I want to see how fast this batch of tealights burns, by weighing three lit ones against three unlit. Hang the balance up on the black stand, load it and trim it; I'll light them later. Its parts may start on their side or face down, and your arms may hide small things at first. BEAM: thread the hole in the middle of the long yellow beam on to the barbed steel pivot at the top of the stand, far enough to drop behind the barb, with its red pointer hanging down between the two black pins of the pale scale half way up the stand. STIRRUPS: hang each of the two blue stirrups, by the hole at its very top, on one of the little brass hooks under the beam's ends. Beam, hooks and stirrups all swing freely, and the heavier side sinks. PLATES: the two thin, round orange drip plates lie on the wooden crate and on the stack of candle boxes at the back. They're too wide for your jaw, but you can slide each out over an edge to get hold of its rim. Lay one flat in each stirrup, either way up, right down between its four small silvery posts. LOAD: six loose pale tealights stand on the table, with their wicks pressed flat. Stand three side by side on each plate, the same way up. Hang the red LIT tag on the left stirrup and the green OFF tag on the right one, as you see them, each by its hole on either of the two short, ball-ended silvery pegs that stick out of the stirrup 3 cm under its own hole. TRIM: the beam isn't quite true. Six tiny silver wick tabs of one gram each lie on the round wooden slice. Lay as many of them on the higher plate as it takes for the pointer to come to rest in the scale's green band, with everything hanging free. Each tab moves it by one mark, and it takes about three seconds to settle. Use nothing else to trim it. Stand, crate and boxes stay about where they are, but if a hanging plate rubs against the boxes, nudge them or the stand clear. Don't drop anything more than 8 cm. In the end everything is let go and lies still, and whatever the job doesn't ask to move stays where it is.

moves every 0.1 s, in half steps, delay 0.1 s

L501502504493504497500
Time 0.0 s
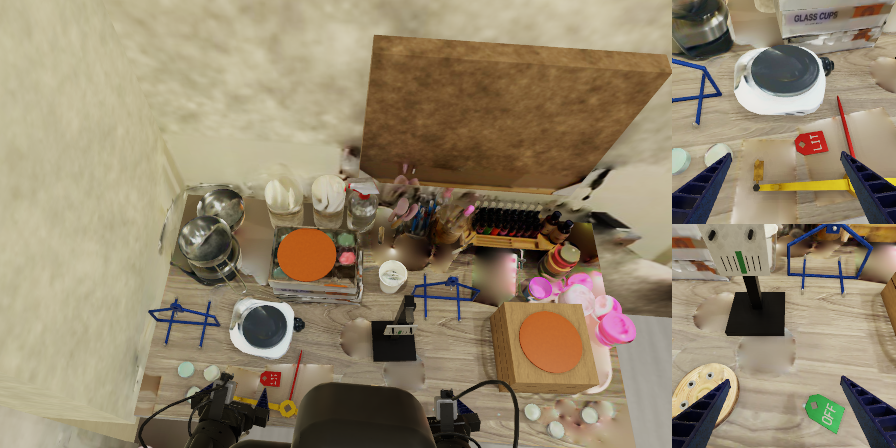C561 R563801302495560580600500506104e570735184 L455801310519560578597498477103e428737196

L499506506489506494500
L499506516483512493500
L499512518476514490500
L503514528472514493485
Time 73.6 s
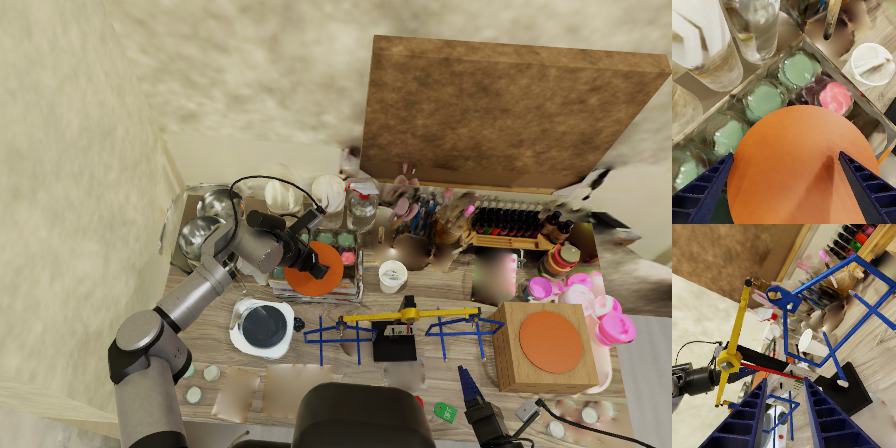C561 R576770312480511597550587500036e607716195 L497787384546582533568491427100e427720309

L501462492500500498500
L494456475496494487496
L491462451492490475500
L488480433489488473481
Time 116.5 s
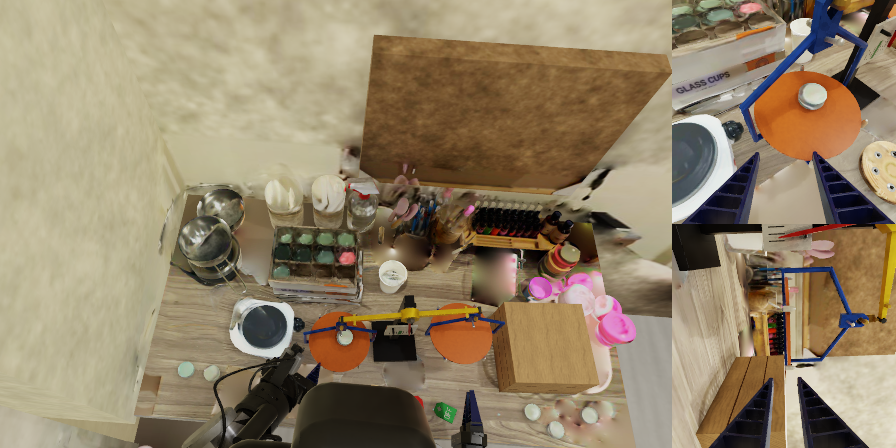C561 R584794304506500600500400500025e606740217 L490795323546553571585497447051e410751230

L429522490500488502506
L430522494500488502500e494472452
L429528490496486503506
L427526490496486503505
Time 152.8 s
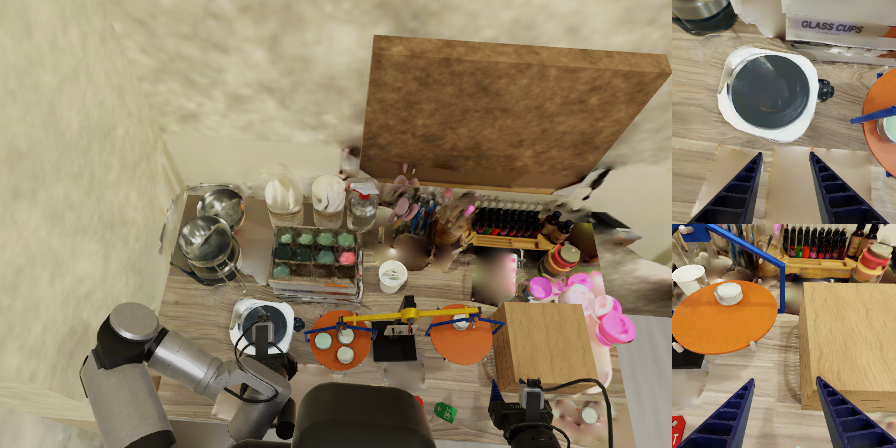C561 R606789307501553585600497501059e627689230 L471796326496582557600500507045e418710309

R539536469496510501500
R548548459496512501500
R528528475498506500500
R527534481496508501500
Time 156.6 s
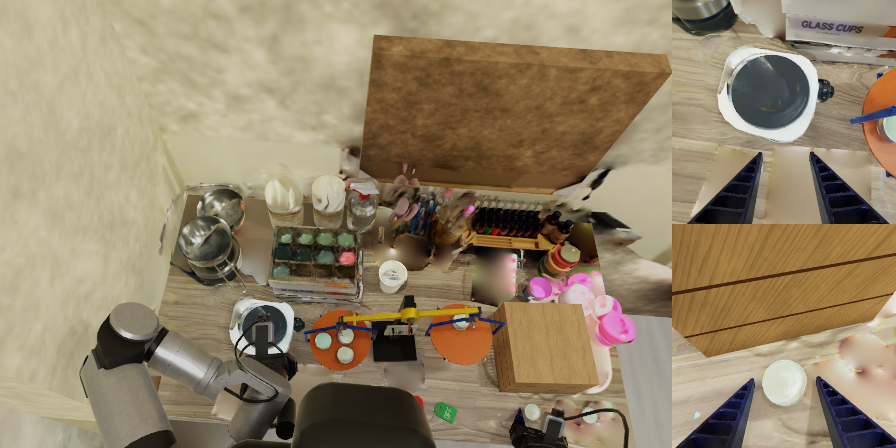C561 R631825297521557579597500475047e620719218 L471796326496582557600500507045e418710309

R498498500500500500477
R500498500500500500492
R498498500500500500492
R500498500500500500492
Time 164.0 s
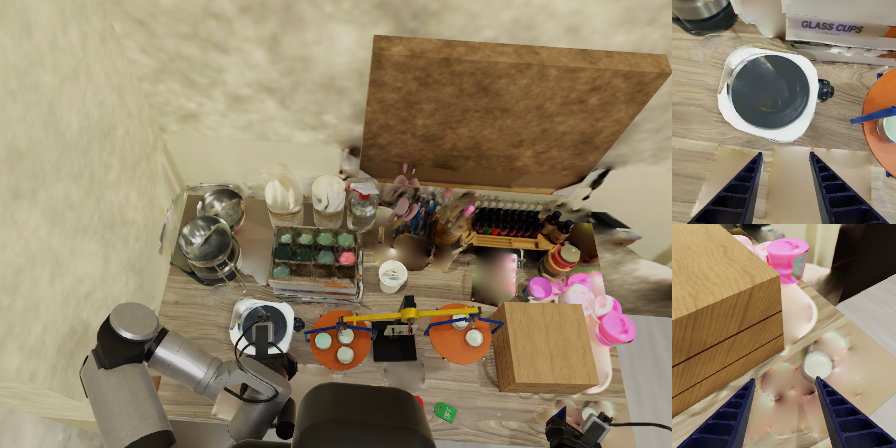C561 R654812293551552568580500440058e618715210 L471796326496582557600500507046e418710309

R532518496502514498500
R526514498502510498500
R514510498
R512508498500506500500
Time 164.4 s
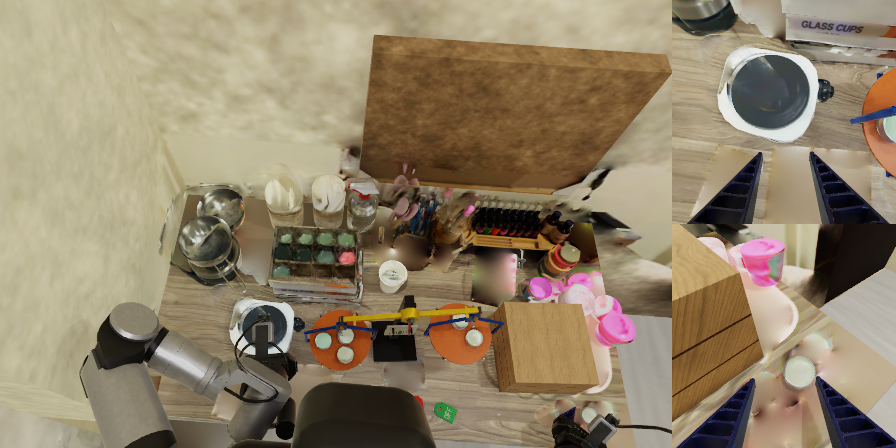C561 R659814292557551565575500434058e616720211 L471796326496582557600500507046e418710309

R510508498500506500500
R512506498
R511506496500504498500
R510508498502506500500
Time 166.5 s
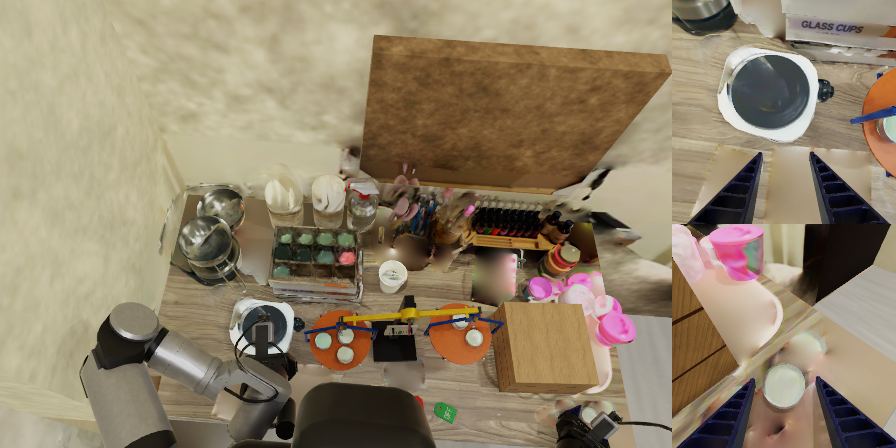C561 R666823295561550562571500430058e613730215 L471796326496582557600500507046e418710309

R500512502
R500506500500500500466
R498502500500500500466
R498502500500500500478
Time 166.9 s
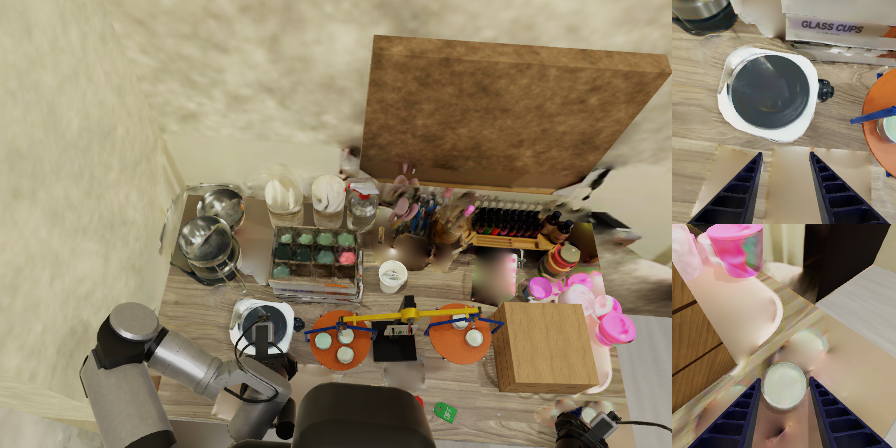C561 R667825295561550562571500430032e612731216 L471796326496582557600500507046e418710309

R498502500500500500493
R498502500500500500493
R498502500500500500493
R496480501
R496458501
R466440504504496497490
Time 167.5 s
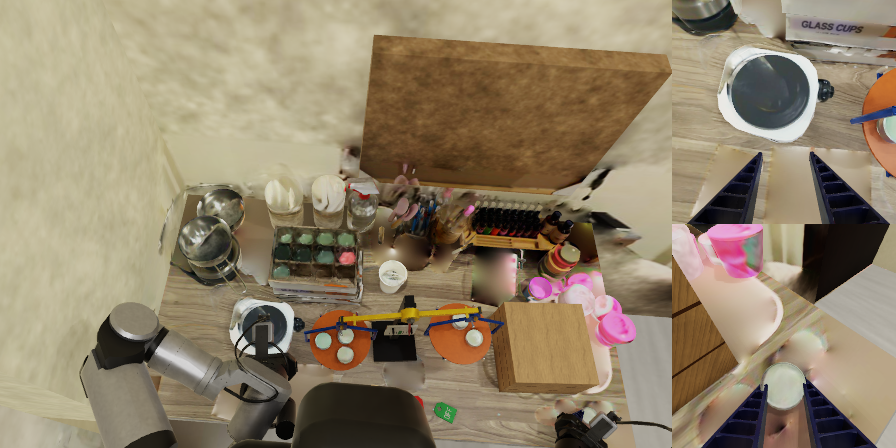C561 R666821295561550561571500429032e613729214 L471796326496582557600500507046e418710309

R432436506507494495490
R410440506510494496490
R408436508511496496490
R406434508510498498490
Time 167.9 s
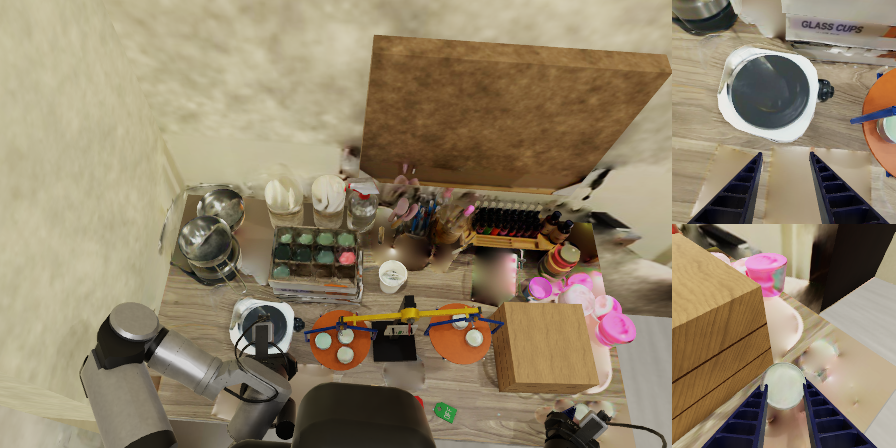C561 R651808296562543566573500432032e613724208 L471796326496582557600500507046e418710309

R406436510508500499490
R407436516508498501490
R405440516506498501490
R418452518
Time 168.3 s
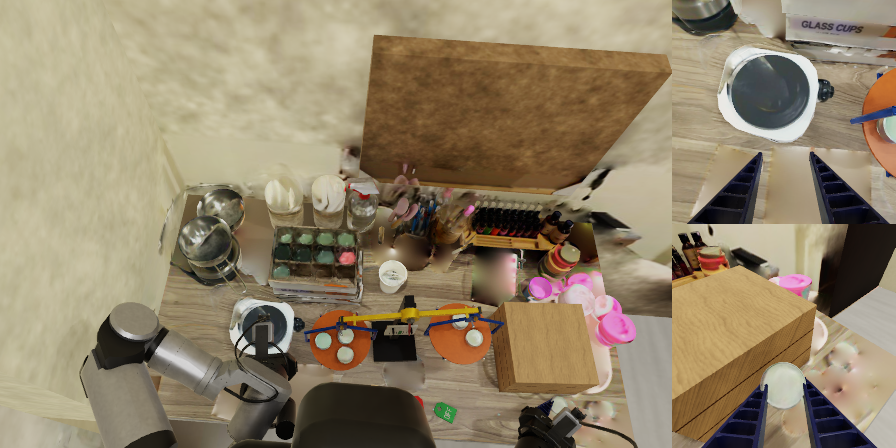C561 R633795298562539568573502432032e610724203 L471796326496582557600500507046e418710309

R427464523503498504490
R433468526503496504490
R434472528
R432476530501496504490
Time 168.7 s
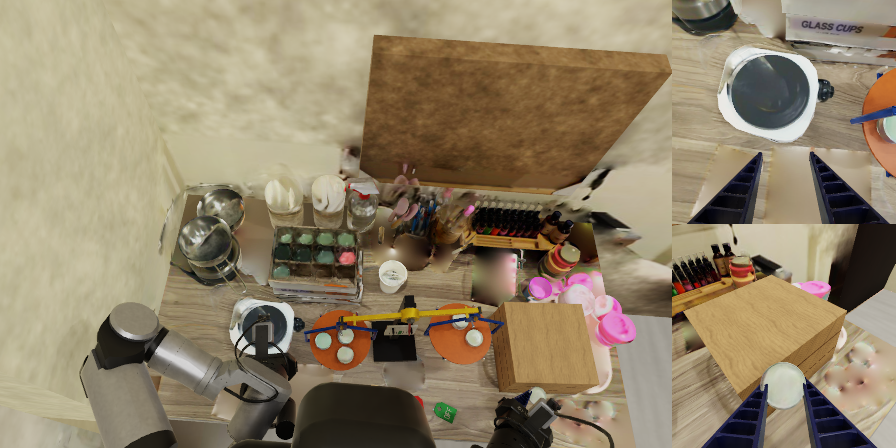C561 R619789302561540569575502433032e606729203 L471796326496582557600500507046e418710309

R433476534501494504490
R459484521
R459488523499496504490
R448488529494494503490
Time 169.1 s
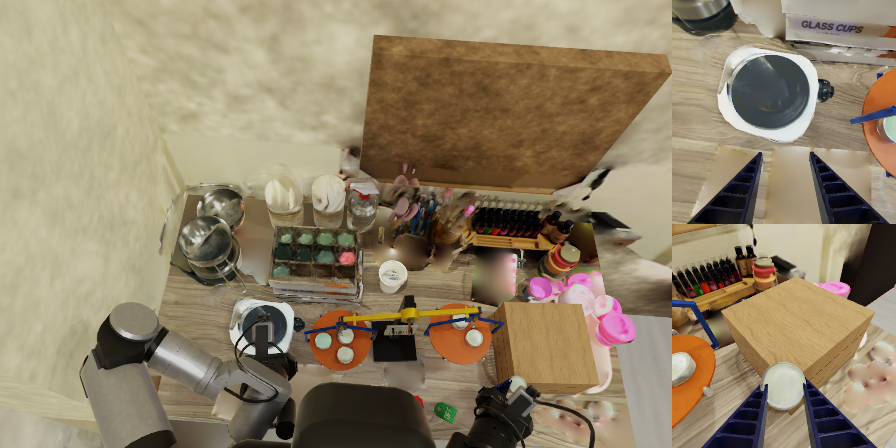C561 R609786307558542570577502436032e603737207 L471796326496582557600500507046e418710309

R434482540497492505490
R434486540497490505490
R434488540495488507490
R436488540493488507490
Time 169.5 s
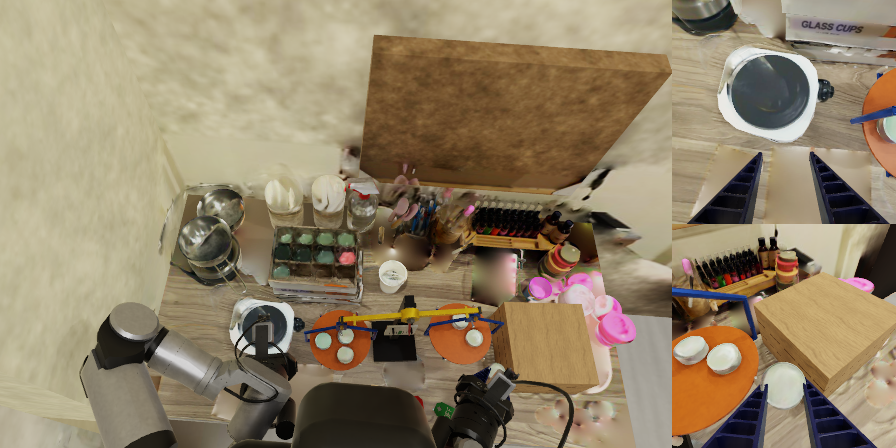C561 R596784315551546572581502441032e599744213 L471796326496582557600500507046e418710309

R462490525496494503490
R459496521494492503490
R443502524490486504490
R431500532491484506490
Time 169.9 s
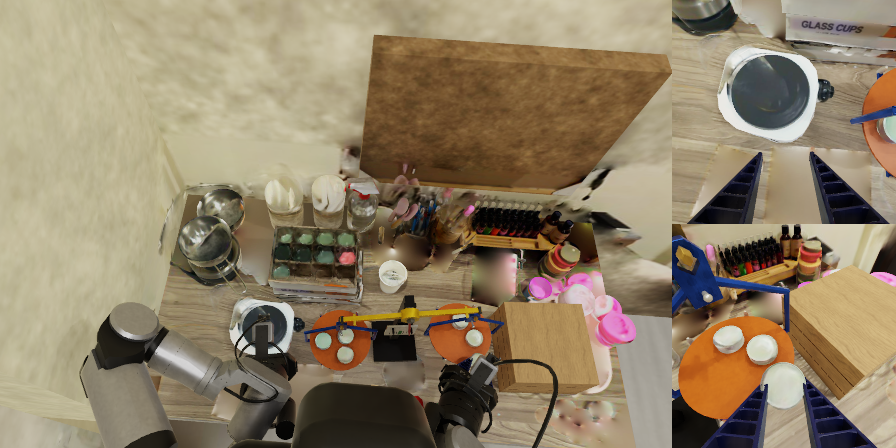C561 R586784320545552573585501447032e595750220 L471796326496582557600500507046e418710309

R432510528490482504490
R437518525492480503490
R464516512496488501490
R494510523504496497490
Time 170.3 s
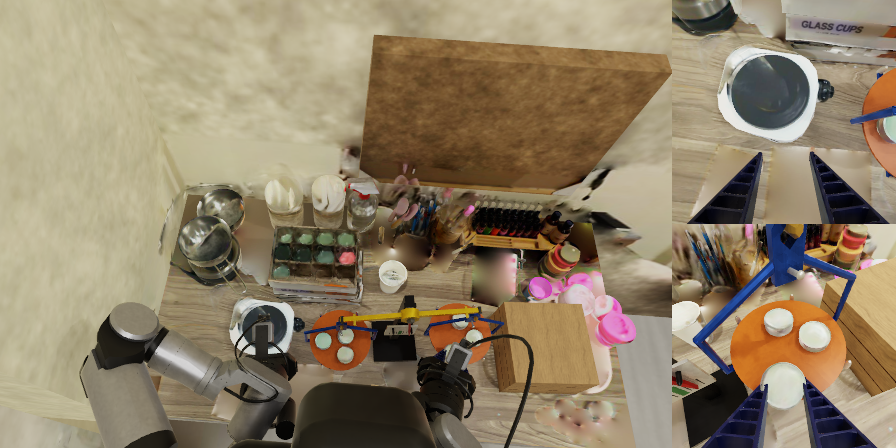C561 R574786325535556575590500457032e593754227 L471796326496582557600500507046e418710309

R510512533508498497490
R513510530506500497490
R514508524504500497490
R510506523506500497490
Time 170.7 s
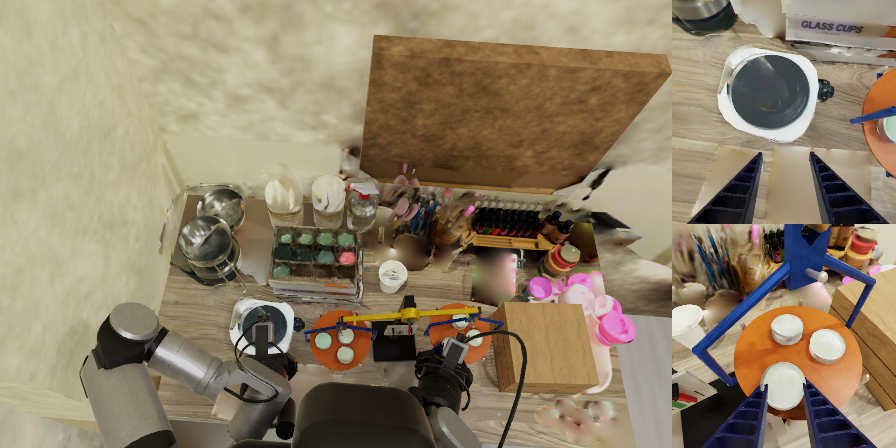C561 R576788330536553577591500458032e593754228 L471796326496582557600500507046e418710309

R509508517
R508506513504500497490
R506502511
R505506507
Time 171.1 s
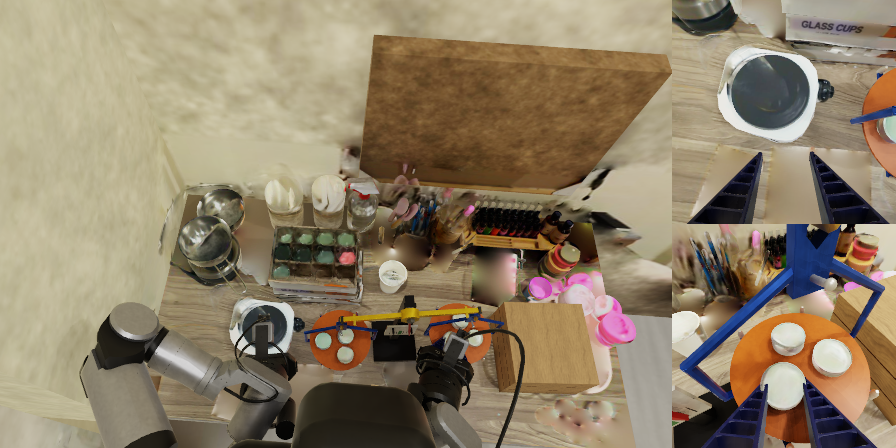C561 R577790333536550578591500458032e593754229 L471796326496582557600500507046e418710309

R503508504
R500512502
R500510502
R500506500500500500515
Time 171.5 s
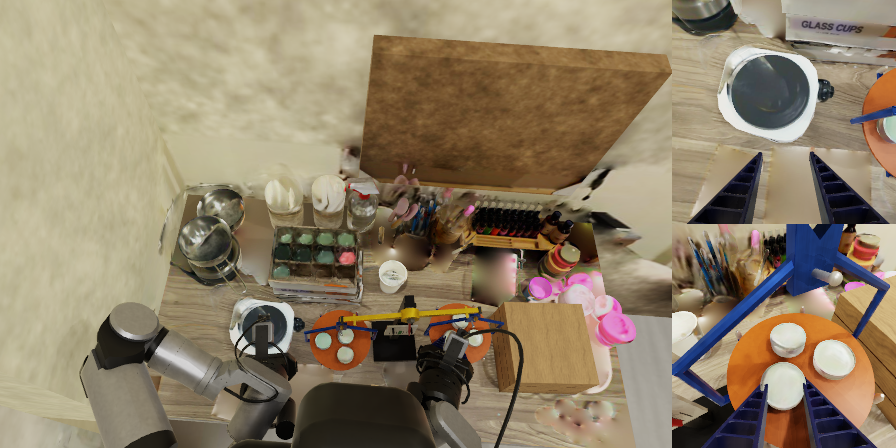C561 R578791334536550578591500458032e592754229 L471796326496582557600500507046e418710309

R500502500500500500515
R500500498500500502511
hold
hold
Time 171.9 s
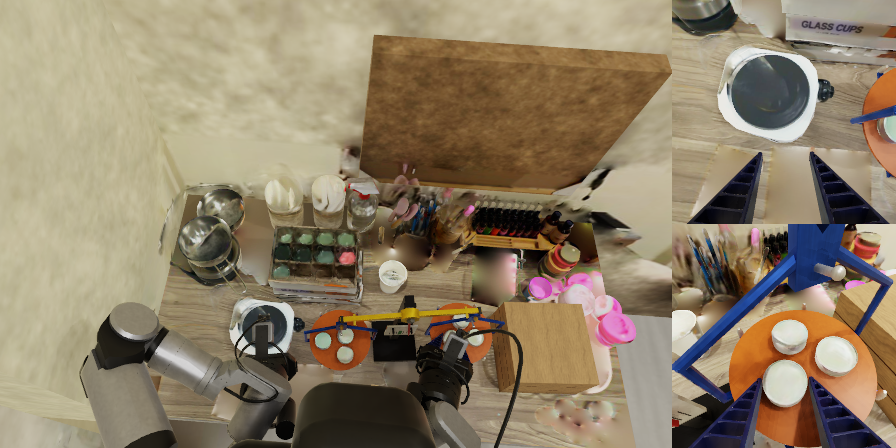C561 R578792334536550578591500458046e592754229 L471796326496582557600500507046e418710309

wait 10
R493494483496500501500
R484486468492500503500
R476482453490498504500
R472480444489496504500
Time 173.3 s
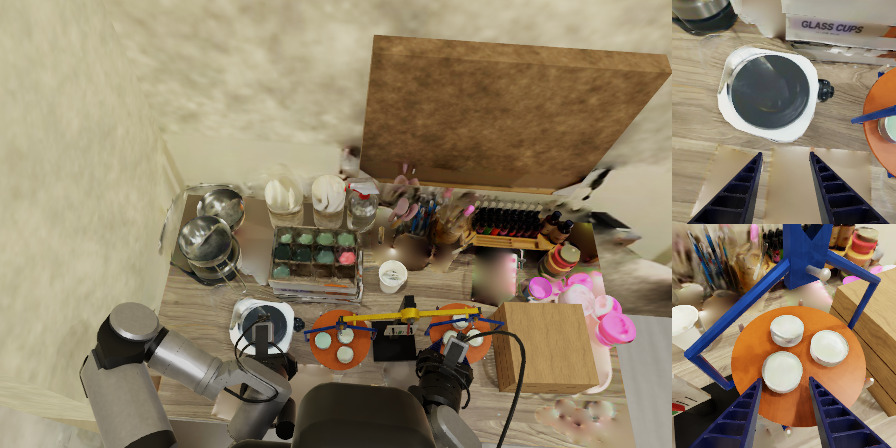C561 R575789328535554576591500458046e592754226 L471796326496582557600500507046e418710309

R467500439486490502500
R465518441486482500500
R473522452489484498500
R479536461488484500508
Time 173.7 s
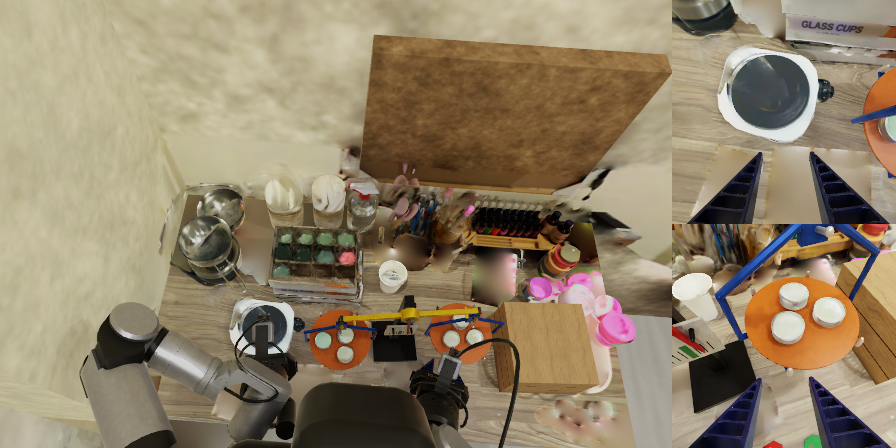C561 R569791317528561574594497467046e594751220 L471796326496582557600500507046e418710309

R479554463484482503508
R486558464482484501500
R485558462482482501500
R485558460480480501500
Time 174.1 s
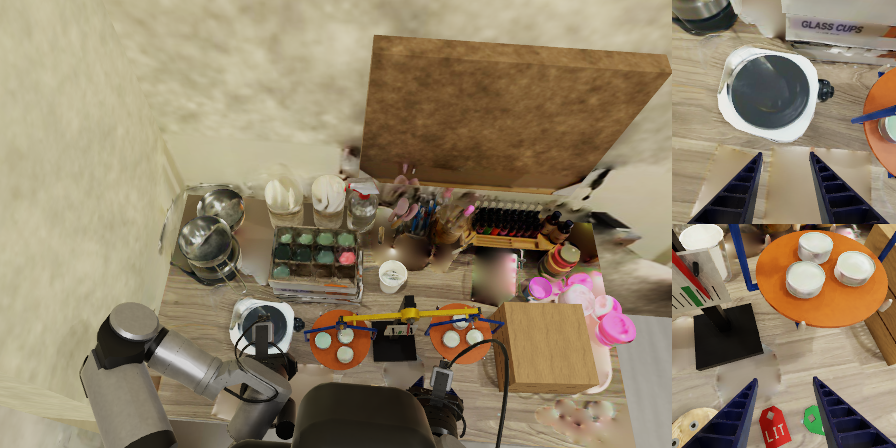C561 R565801310517569570598496480053e598747217 L471796326496582557600500507046e418710309

R490550463484484499500
R488540468484484501500
R488540466482482503500
R491532473484484503500
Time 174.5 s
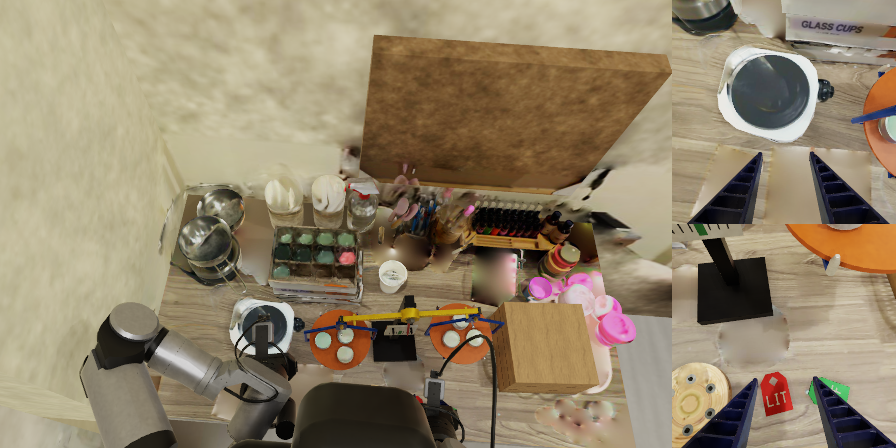C561 R562811302507578562600497493053e602743217 L471796326496582557600500507046e418710309

R494524479488486500500
R495518483490488502500
R495516485490490502500
R498514490492490501500
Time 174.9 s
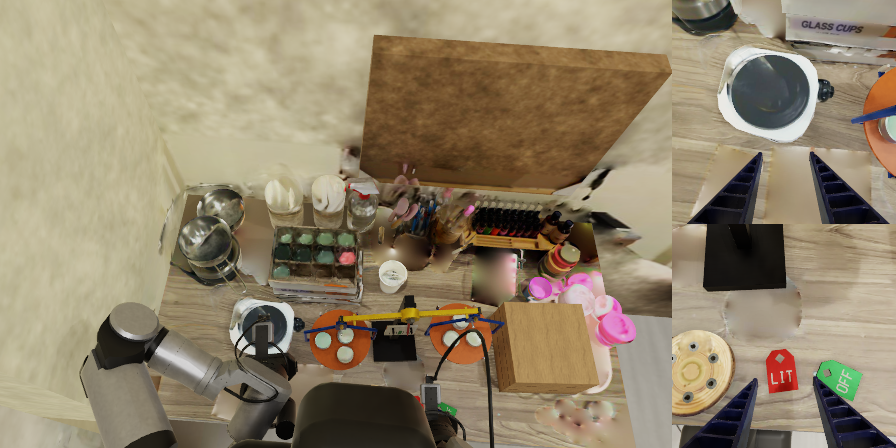C561 R560815297500583555600498502053e606741219 L471796326496582557600500507046e418710309

R499510492494492501500
R503508495
R499506496498496498500
R499508494496494499500
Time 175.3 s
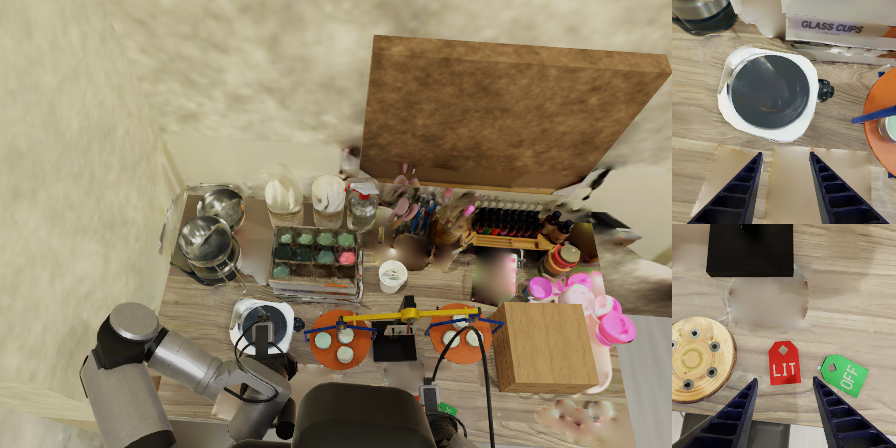C561 R560816296498585553600499506053e608739220 L471796326496582557600500507046e418710309

R498510490494494501500
R501510492496494501500
R502506498
hold
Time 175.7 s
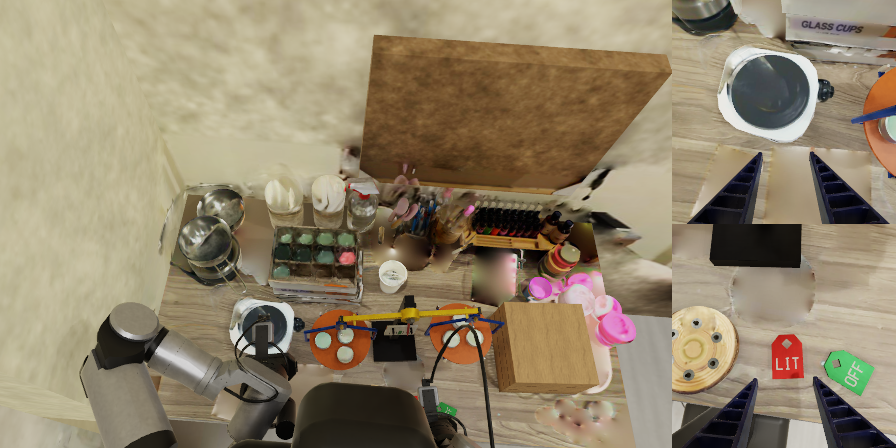C561 R559818295495586550600500509053e609738221 L471796326496582557600500507046e418710309

hold
hold
R503514504
R503528508
R500532510
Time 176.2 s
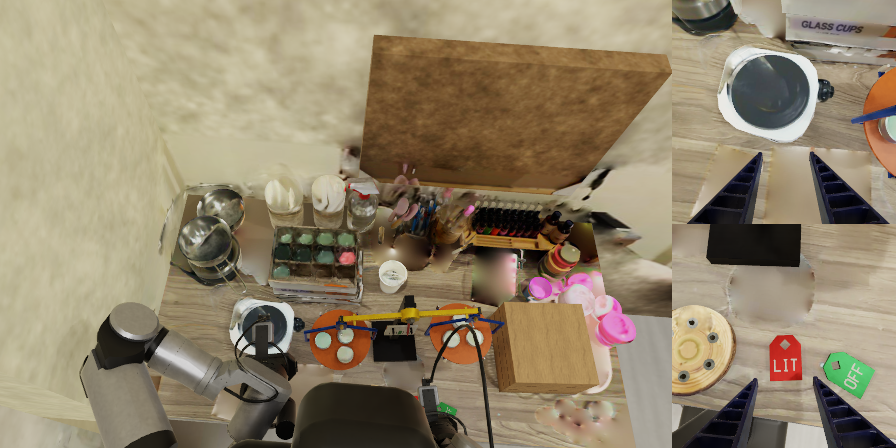C561 R560820296495586550600500510053e609739221 L471796326496582557600500507046e418710309

R498530513
R498522513
R500516510
R499508504498500500460
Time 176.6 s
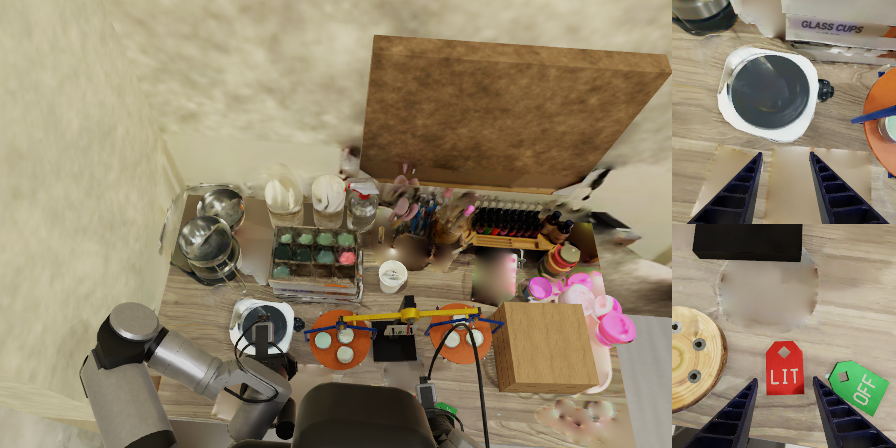C561 R560825298496586550600500509053e607741223 L471796326496582557600500507046e418710309

R498502500498500500460
R500500500500500500460
R500500500500500500466
R500484500500500500466
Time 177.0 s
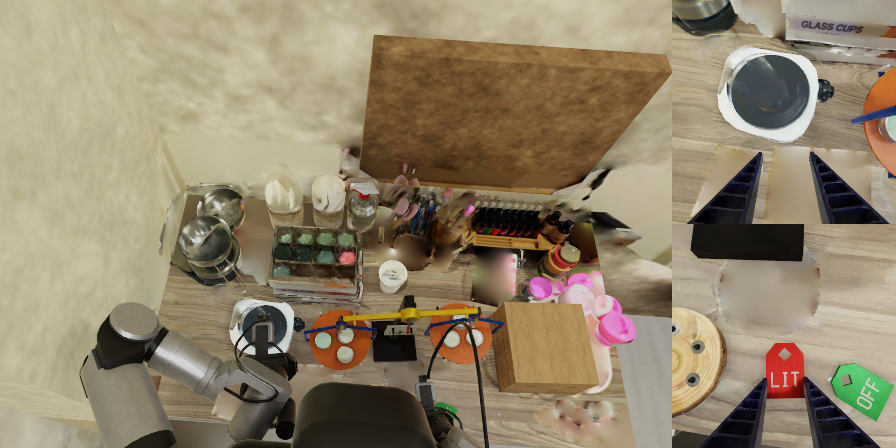C561 R559825298495587550600500510035e607741223 L471796326496582557600500507046e418710309

R500468500500500500466
R500462502
R500464500
R500478500
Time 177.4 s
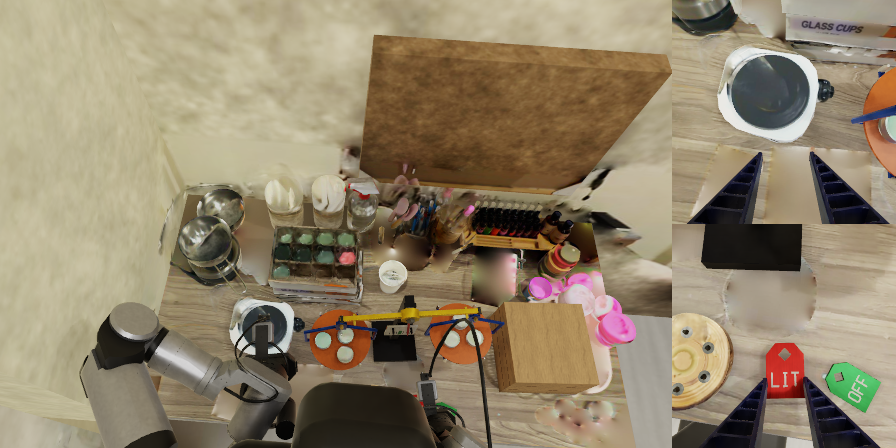C561 R560819298495587549600500509035e608740223 L471796326496582557600500507046e418710309

R498492500
hold
hold
R496494503506496497490
R494488503513492496490
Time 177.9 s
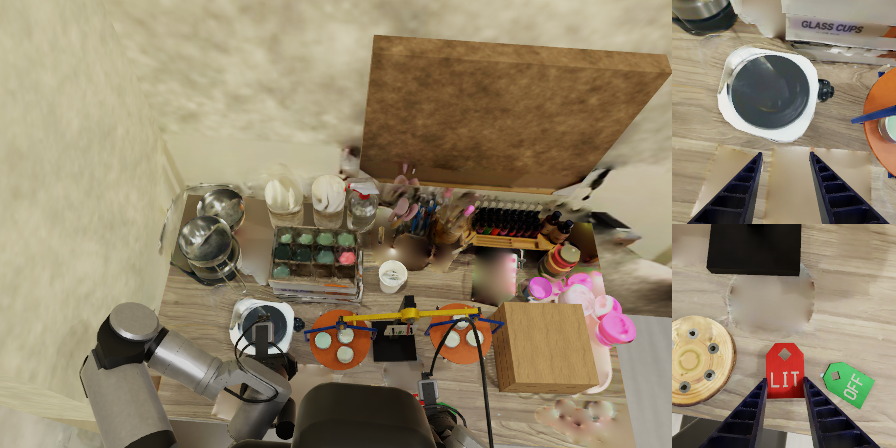C561 R560818299496586551599498510035e608739222 L471796326496582557600500507046e418710309

R484480503521488494490
R480476503525484494490
R477474506528482495490
R479474510529482493490
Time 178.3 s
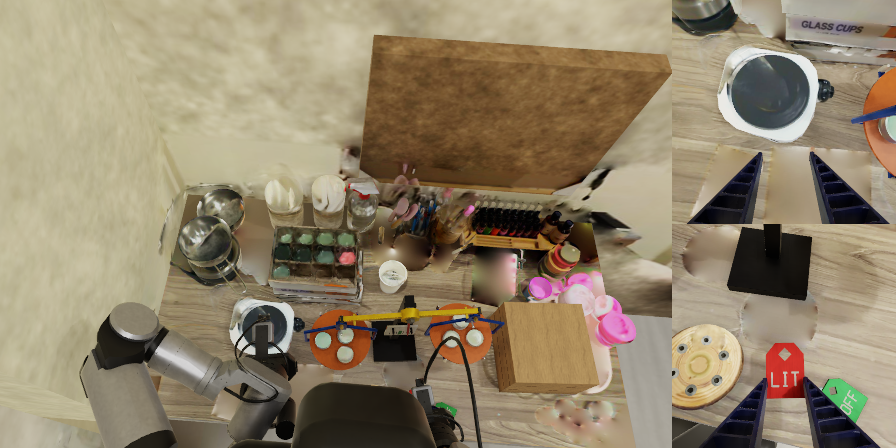C561 R557812301493575566597491520035e607738216 L471796326496582557600500507046e418710309

R481478509527484493490
R482478511527484493490
R482476515529484493490
R481476518529484493490
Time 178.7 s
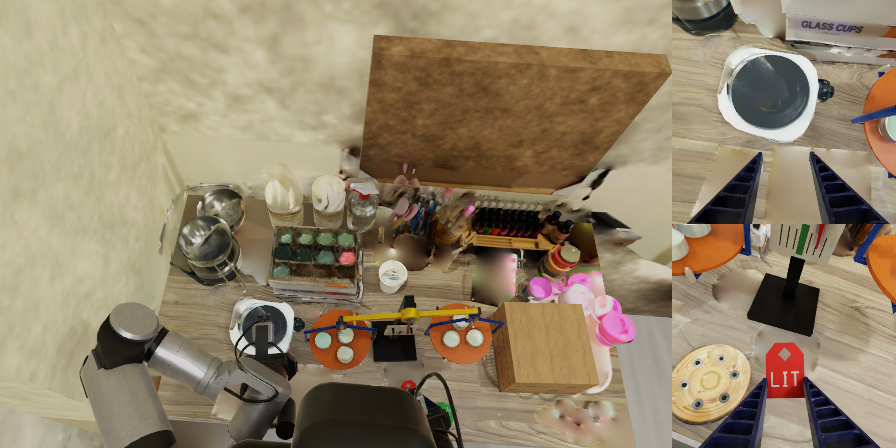C561 R552806305488559580593480529035e604737209 L471796326496582557600500507046e418710309

R481476520529484493490
R480474524529484491490
R479472528529484491490
R475470533529484493490
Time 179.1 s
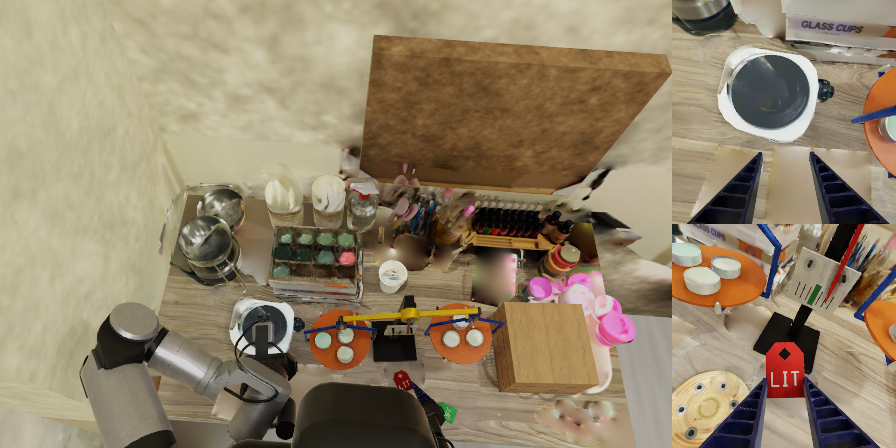C561 R547799311480540589588467535035e599738204 L471796326496582557600500507046e418710309

R470468538529482491490
R464464541529482491490
R453458543529482493490
R444458542527482493490
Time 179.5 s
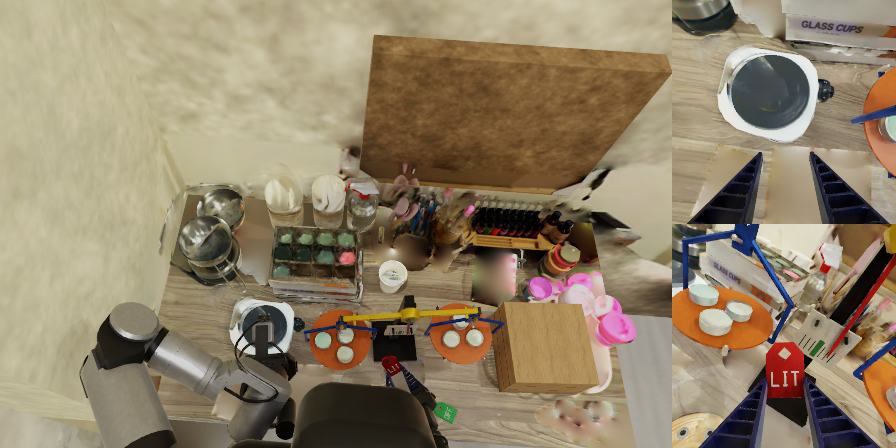C561 R540791319470522593581454537035e595743206 L471796326496582557600500507046e418710309

R436462531528482495490
R437464521528484497490
R455478512518488497490
R456480506522490496490
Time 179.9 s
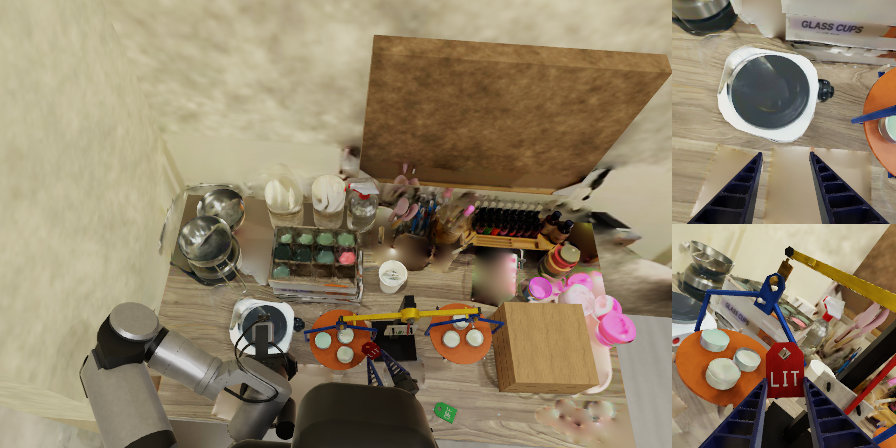C561 R528784324460506591575445537035e595748215 L471796326496582557600500507046e418710309

R451478500530490497490
R463490496518492499490
R471492495520494497490
R471486495528494497490
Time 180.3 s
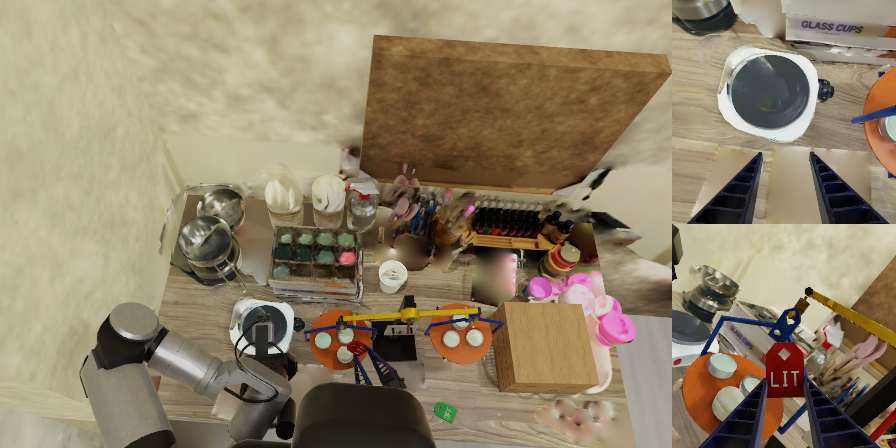C561 R521780324455491589572438530035e595751222 L471796326496582557600500507046e418710309

R475494496520494499490
R481498505516496497490
R482496511518496497490
R485496509514498498490
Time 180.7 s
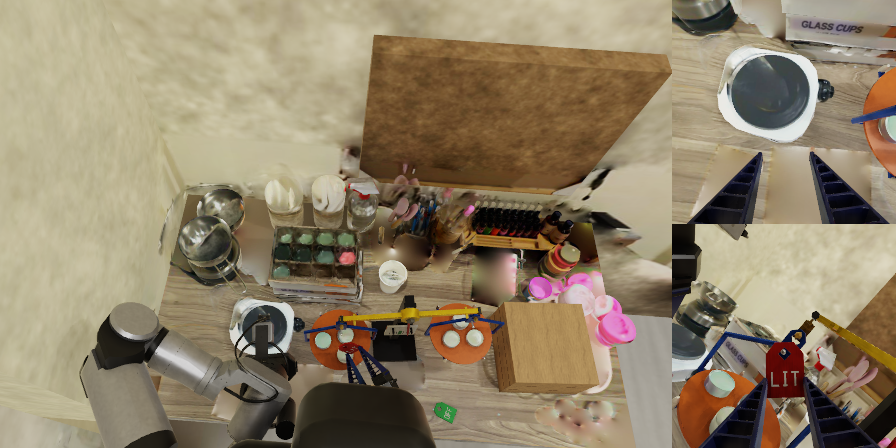C561 R517778324452479585570433523035e593754228 L471796326496582557600500507046e418710309

R493502509506498499490
R496502511
R498502513
R498502513
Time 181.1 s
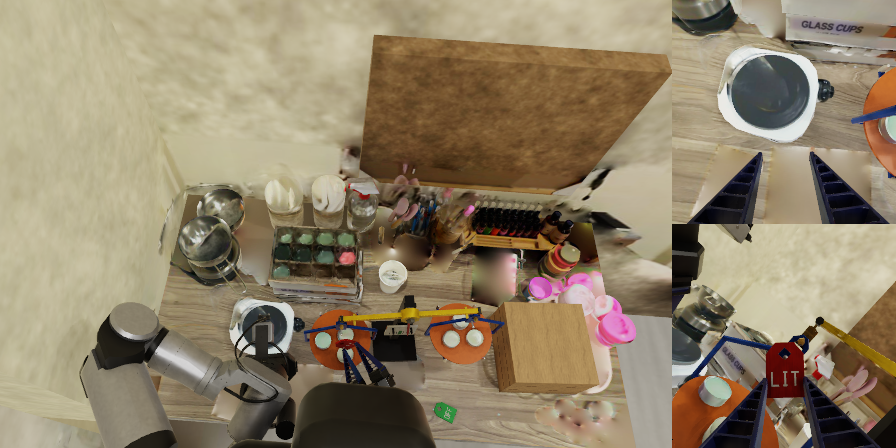C561 R516778326451477584569431522035e592755232 L471796326496582557600500507046e418710309

R498502513
R498502513
R499502508
hold
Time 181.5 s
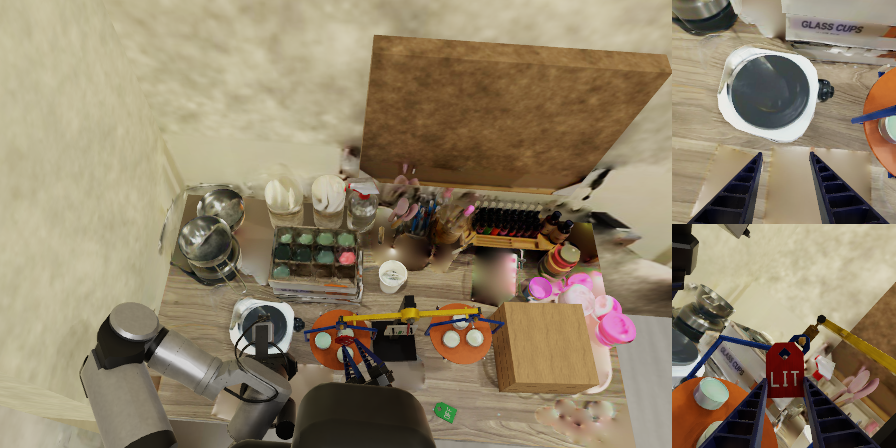C561 R515779328451477584569431522035e591756233 L471796326496582557600500507046e418710309

hold
hold
R501502504500498500490
R501506508498494502490
R502506510
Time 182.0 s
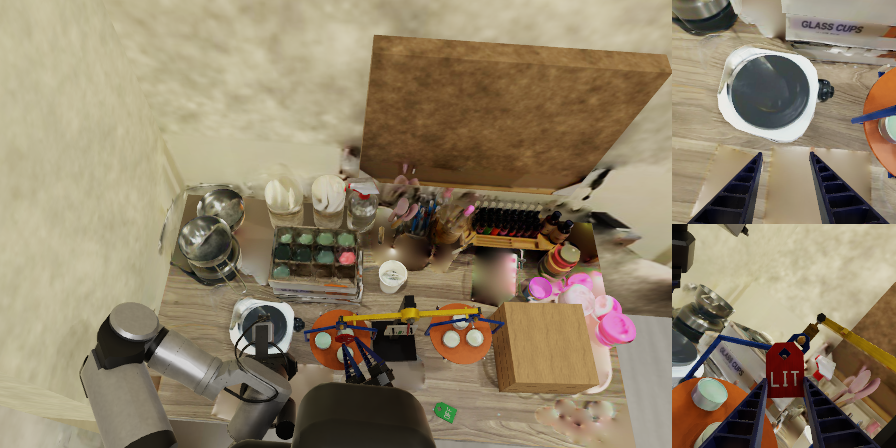C561 R516779329450477583570433523035e592756234 L471796326496582557600500507046e418710309

R502504510
R500502510
R500504510
R499502506
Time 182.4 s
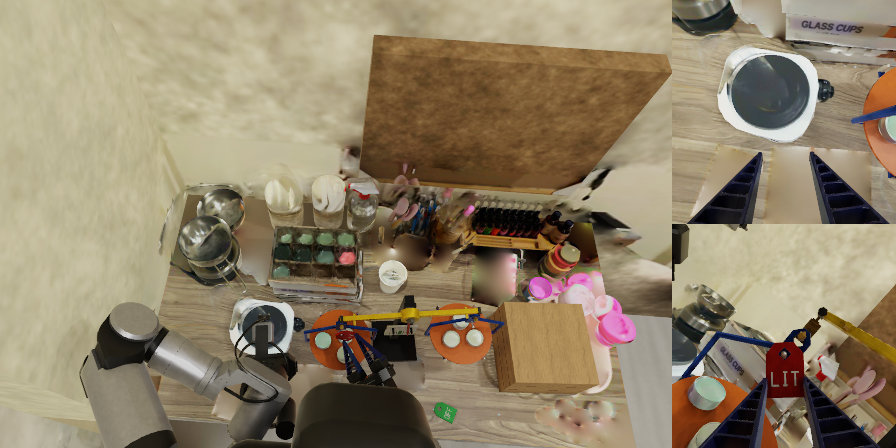C561 R516780331449477583570432524035e592756237 L471796326496582557600500507046e418710309

R499502506
R499504508
R499504506
hold
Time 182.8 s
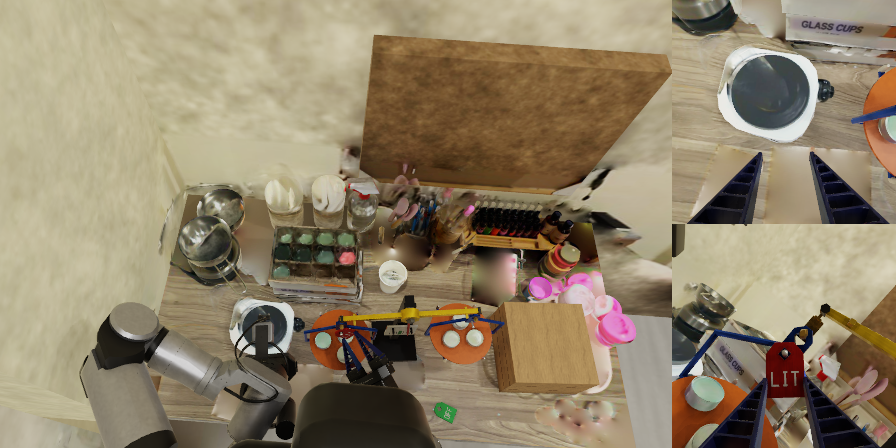C561 R516781333449477583569432524035e591756238 L471796326496582557600500507046e418710309

hold
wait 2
R500498500500500500518
R500498500500500500518
R500500500500500500516
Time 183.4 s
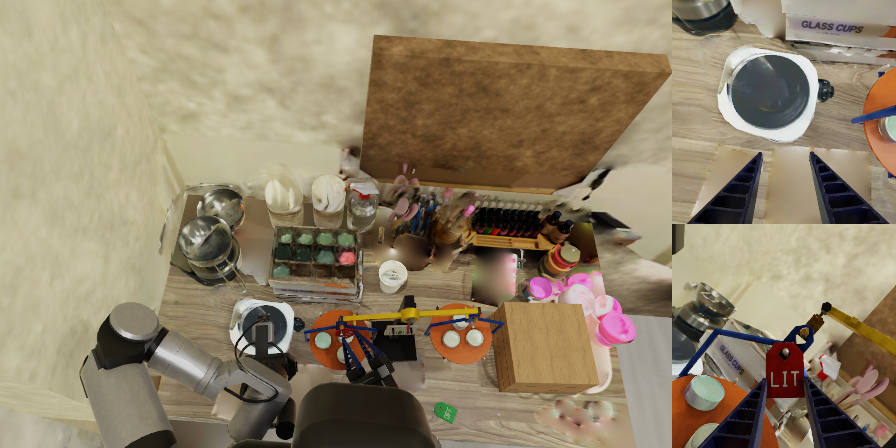C561 R516781333449477583570432524049e591756238 L471796326496582557600500507046e418710309

hold
R511504482
R522508464
R532518450498498498500
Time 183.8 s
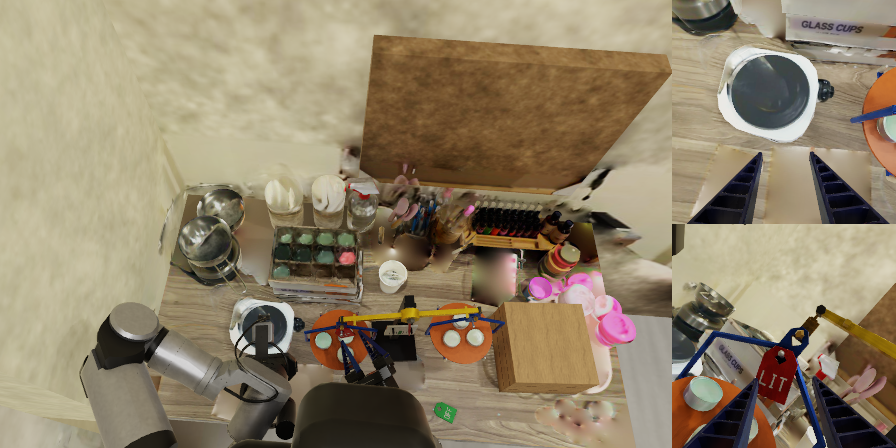C561 R518781330449477583570432524052e594754236 L471796326496582557600500507046e418710309

R535518445495498497500
R542526450484496493500
R543530458474494488500
R547532467467494487500
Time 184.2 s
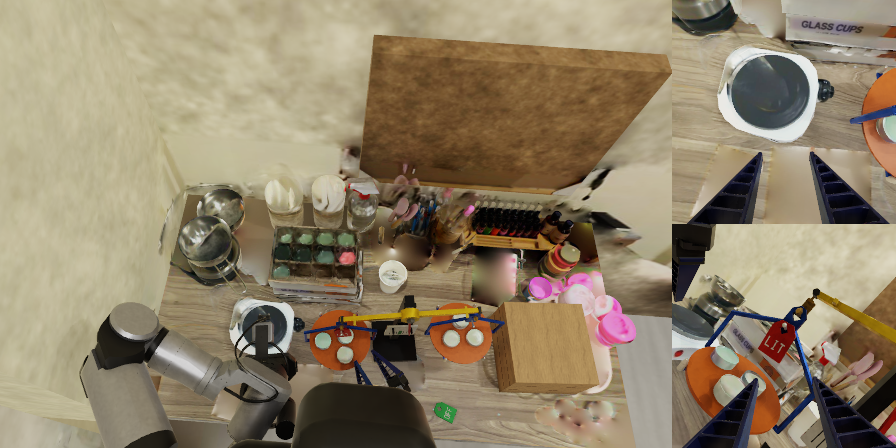C561 R526787320446489584565432533052e602748231 L471796326496582557600500507046e418710309

R548528471466494490500
R550528473466492490500
R550528475466492492500
R553526477466494492500
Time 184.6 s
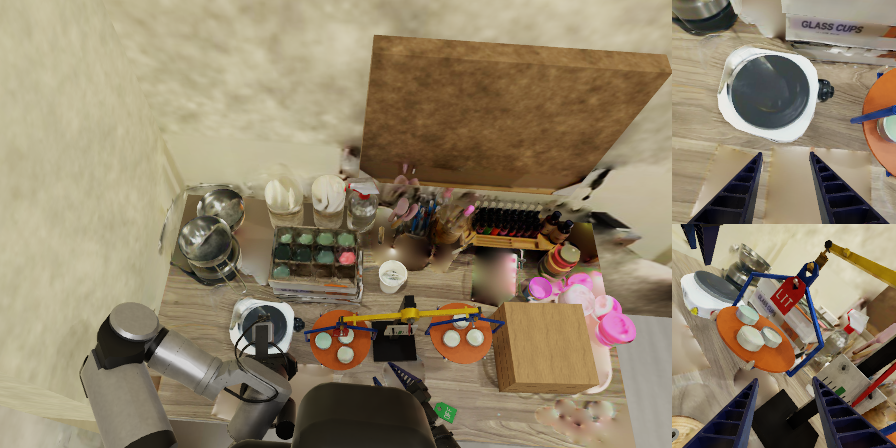C561 R537794315442515580558439553052e614735228 L471796326496582557600500507046e418710309

R555526476464494492500
R557526476464492490500
R557526476466492490500
R555526478467494487500
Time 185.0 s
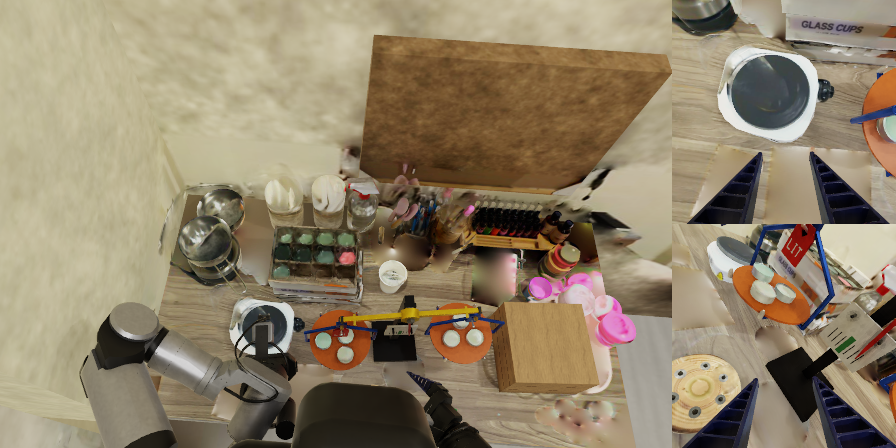C561 R549801310441539570552452571052e622721231 L471796326496582557600500507046e418710309

R555528478467496487500
R555528478467496487500
R557530476465496486500
R557528476465498488500
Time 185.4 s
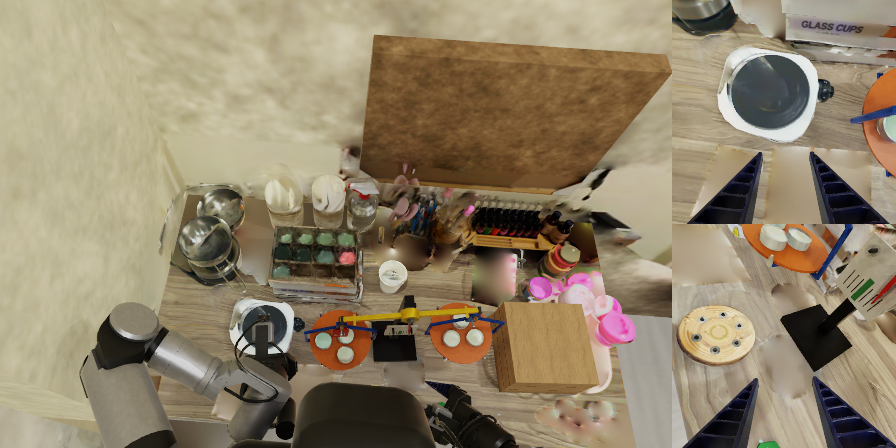C561 R561808304444561556547467582052e626710235 L471796326496582557600500507046e418710309

R557528476467500487500
R557528476467502487500
R551524479472502489500
R538516487480500491500
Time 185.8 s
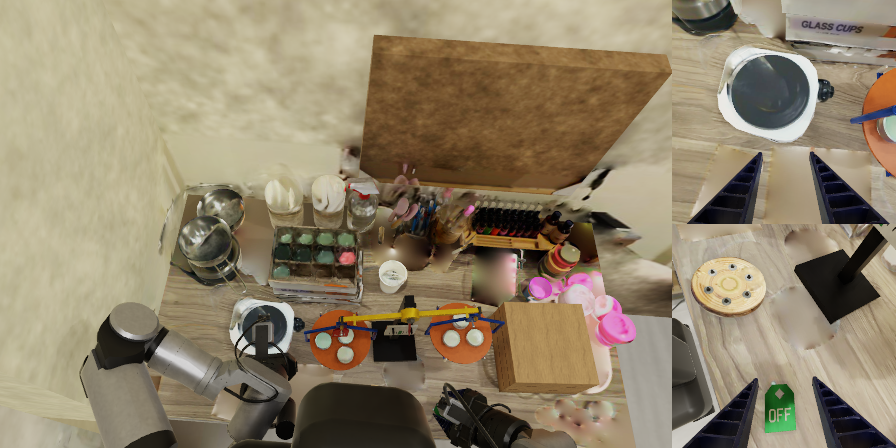C561 R572814299450577540546484588052e627704238 L471796326496582557600500507046e418710309

R530512489483502493500
R529510489485502495500
R525508490487500494500
R521508490487502496500
